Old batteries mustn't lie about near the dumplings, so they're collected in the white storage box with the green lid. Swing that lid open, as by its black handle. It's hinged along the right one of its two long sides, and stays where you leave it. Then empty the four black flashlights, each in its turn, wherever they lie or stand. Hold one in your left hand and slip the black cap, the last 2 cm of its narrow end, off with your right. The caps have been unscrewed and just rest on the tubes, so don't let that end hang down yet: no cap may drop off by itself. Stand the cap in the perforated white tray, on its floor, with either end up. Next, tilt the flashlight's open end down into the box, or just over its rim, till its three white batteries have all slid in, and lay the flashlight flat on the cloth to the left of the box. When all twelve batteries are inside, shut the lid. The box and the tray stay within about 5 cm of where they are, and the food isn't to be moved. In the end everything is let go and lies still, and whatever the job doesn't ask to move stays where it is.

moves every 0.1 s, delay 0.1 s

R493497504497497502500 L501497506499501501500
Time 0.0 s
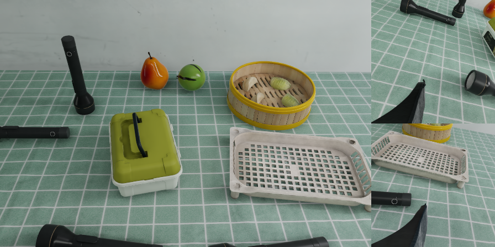C542 R579600299499539592598481509100 L427600295497542591596474515100

R487493508493494503500 L502495512498501502500
R473486518489489506500 L503489525498503503500
R463478527487486508500 L504483536499504504500
R450475537485486508493 L505480549501505505500
R442476543485488508493 L505480557502506505500
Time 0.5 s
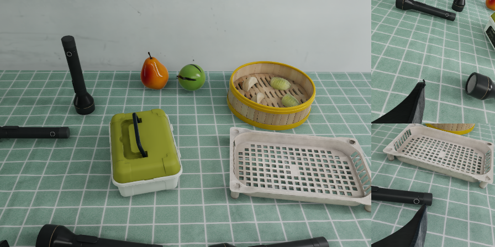C542 R570598304484553583596491525098 L428599303498548587597478514100

R436480546486492507482 L505482567503507506490
R434483546488495505485 L505484574504509506490
R432487546490497504479 L505489578506511505486
R432491544491498503486 L505493579507512503491
R433496541493500501480 L504497578508512502487
